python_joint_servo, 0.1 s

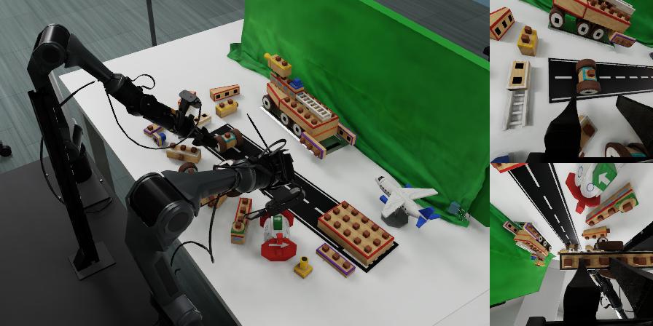R joints 5 84 -59 49 58 74, 299 -129 184, 25 66 -71, -97 13 -22, 45. L joints -26 88 -31 -46 -12 18, 338 172 66, 70 -18 -69, 0 -97 26, 72. Camera -192 -832 994, 41 62 -67, 84 -55 0
right.servo_j([0.088, 1.458, -1.021, 0.852, 1.013, 1.298])
right.gripper.move(0.045)
left.servo_j([-0.460, 1.532, -0.548, -0.809, -0.206, 0.315])
left.gripper.move(0.072)

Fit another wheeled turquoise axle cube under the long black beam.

right.gripper.move(0.000)
left.servo_j([-0.462, 1.548, -0.548, -0.799, -0.223, 0.298])
left.gripper.move(0.073)
